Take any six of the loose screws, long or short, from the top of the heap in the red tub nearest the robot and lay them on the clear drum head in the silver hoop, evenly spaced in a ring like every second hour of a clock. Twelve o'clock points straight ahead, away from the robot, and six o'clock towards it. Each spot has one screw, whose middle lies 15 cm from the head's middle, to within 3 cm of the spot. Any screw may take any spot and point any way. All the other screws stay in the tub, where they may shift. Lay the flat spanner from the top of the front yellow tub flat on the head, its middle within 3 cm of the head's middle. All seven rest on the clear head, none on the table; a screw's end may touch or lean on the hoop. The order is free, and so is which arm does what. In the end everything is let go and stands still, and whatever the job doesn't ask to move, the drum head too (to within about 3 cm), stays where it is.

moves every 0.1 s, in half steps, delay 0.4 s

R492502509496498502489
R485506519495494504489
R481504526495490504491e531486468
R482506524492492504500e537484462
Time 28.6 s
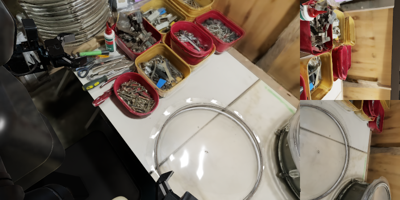C565 R530637256552557564578498438107e427611189 L445635368584524549551499414107e330596298

R480508520489492505500
R479506525492490504485
R480504527495492504485
R481504526495492504489
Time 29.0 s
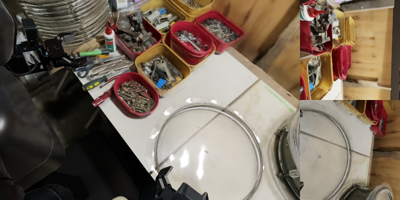C565 R528639259548560563580499440096e431611186 L445635368584524549551499414107e330596298

R481502528494492506500e549502484
R482502527492492504500e556504484
R487502523492490502500
R485502523494490501500
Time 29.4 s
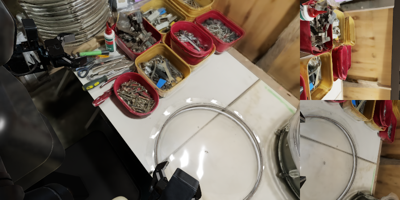C565 R524641263543566562583498444083e437610182 L445635368584524549551499414107e330596298

R484502525493492503485
R481504526494492506485
R486498529496492502489e553522513
R487500527494492501500e552520515
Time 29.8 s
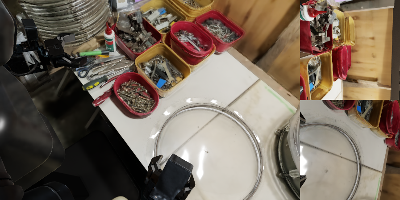C565 R520642267537571560586499449082e447612181 L445635368584524549551499414107e330596298

R487504523493492503500
R487502527495492504500
R488500526495494504500
R491502521493494503484e585484491
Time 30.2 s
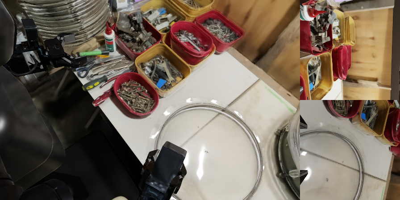C565 R516643272531575559589499454067e455616183 L445635368584524549551499414107e330596298

R496504517492494502484e585482494
R494506520491492503489
R487506523492492504500
R491504525493492503500e573470495
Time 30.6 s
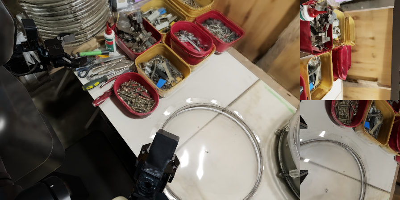C565 R511644277525578557591501459065e466619186 L445635368584524549551499414107e330596298

R486506525493492503500e579450482
R485510516491492503500
R482510517492492504485
R484508521492492504485e569458507
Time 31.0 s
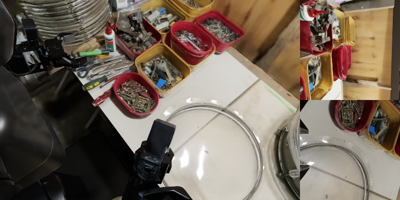C565 R508645281521582554593501462052e480617187 L445635368584524549551499414107e330596298

R484506525492492504489e573456512
R487508520491492503500
R486506522492492504500
R486504525493492503500
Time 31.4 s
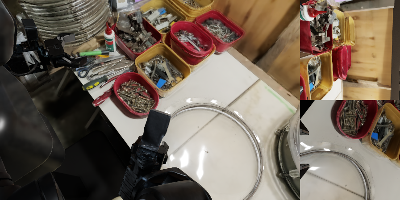C565 R505647285515585551594503467044e493610187 L445635368584524549551499414107e330596298

R489504524495492504500e537494534
R485504526495492504485e536494536
R487504523493494503485
R485504526495492504489
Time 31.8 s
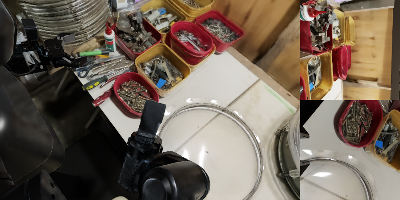C565 R501649289510588546596504472037e504606191 L445635368584524549551499414107e330596298

R485504526495492504500
R486502525495494504500
R486502522495494504500e526494534
R488504518496494502500e526488529
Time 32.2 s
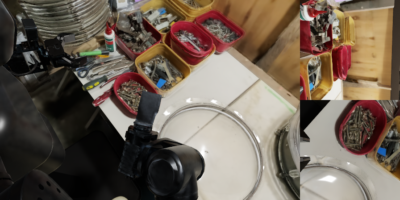C565 R498650293505591542597506476024e510606199 L445635368584524549551499414107e330596298

R492502516496494502500
R495500511
R495502511497498501489
R493502510496496502489e517490518
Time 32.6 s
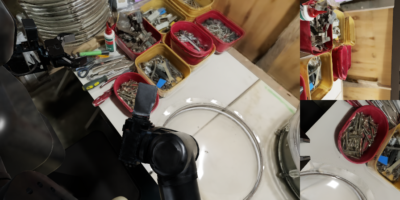C565 R494651297500592539598508480023e514607206 L445635368584524549551499414107e330596298

R491502513496496502492e520486520
R498500511
R496502509497498501500
R493502510
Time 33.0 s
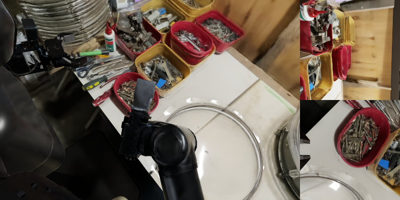C565 R492652299497593536598510483014e516606210 L445635368584524549551499414107e330596298

R493502510499496502500
R493502507498496503500e515488514
R495502508e516484515
R499500509497498501500
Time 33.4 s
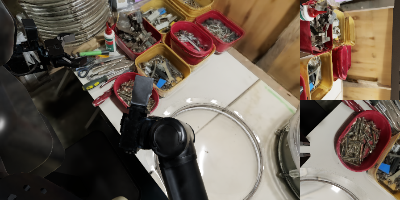C565 R491652301496594534598510484012e519605213 L445635368584524549551499414107e330596298

R497500508
R496502509497498501500
R495502508497496501500
R493502510
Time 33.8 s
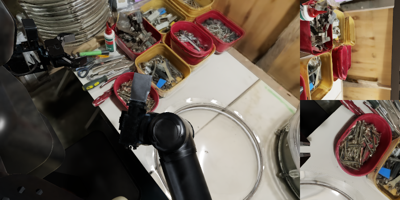C565 R490653302494594533598512486012e520604216 L445635368584524549551499414107e330596298

R497500505e511488509
Re509488504
hold
hold
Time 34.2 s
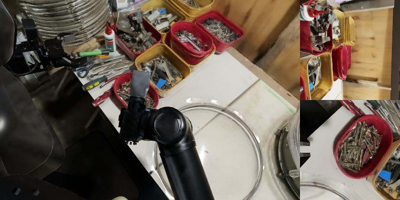C565 R489653304493595531598512487012e521604219 L445635368584524549551499414107e330596298

hold
hold
hold
hold
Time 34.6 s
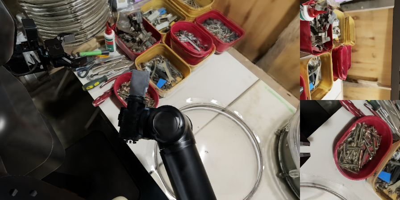C565 R489653304492595531598512487012e522603219 L445635368584524549551499414107e330596298

R502504511494500501500
R505510522490500501500
R506512530491498499500
R504508527493498500500
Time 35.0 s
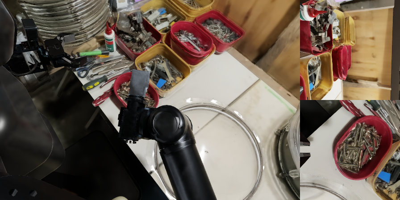C565 R489653304493595531599512487012e522603220 L445635368584524549551499414107e330596298

R504508524493500500500e519480541
R505510525491500499500e520474542
R511508524492498497500
R506506523494498498500
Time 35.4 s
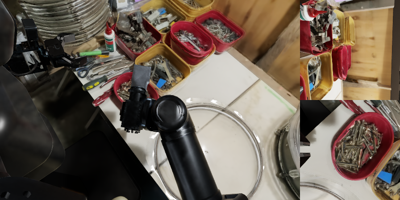C565 R489655308492596525599511487012e524603226 L445635368584524549551499414107e330596298

R504506519493500500500
R502506518493500500500e511478534
R503506517e514474530
R506504516497498498500
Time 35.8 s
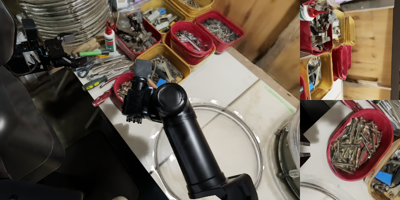C565 R490657312493598520599510487012e526600234 L445635368584524549551499414107e330596298

R506504513496498499500
R501502510
R502502508497500498500
R502504508e507480519
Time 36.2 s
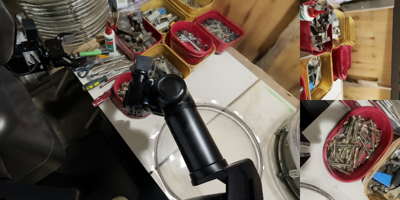C565 R491658315493598516599510487012e528597239 L445635368584524549551499414107e330596298

R501504513497500501500e508478520
R507502512496500499500
R502504511
R501504510496500499500
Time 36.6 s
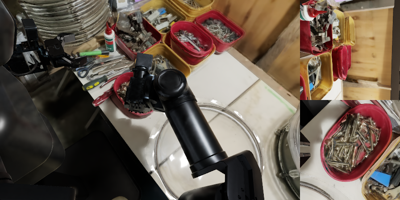C565 R491659317493599514599509487012e528596243 L445635368584524549551499414107e330596298

R502504508
R502504511
R502504511497498501500e504484519
R501504510496498499500e504480524
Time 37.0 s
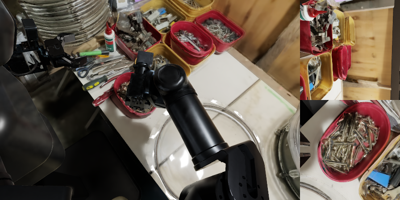C565 R492659319493599511599509486012e529594246 L445635368584524549551499414107e330596298

R505502511
R501500506
hold
hold
